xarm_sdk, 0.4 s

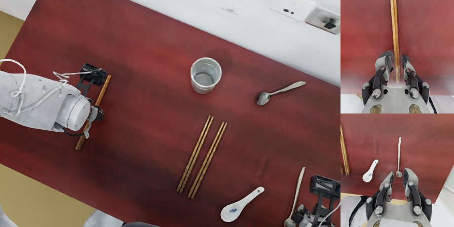R 322 -312 129, 42 5 -90, 11 -99 -1, 25. L 355 324 16, 21 0 -98, 0 -100 0, 24. Camera 217 19 1142, 19 8 -98, 39 -92 0
right.set_servo_cartesian([321.9, -311.7, 128.8, -179.5, -25.2, 6.1])
right.set_gripper_position(178)
left.set_servo_cartesian([355.0, 323.7, 15.7, 179.9, -12.3, 0.2])
left.set_gripper_position(169)

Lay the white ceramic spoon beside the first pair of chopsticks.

right.set_servo_cartesian([322.1, -310.2, 129.2, -179.7, -21.2, 4.2])
right.set_gripper_position(378)
left.set_servo_cartesian([353.7, 326.9, 39.2, 179.9, -12.1, 0.0])
left.set_gripper_position(195)
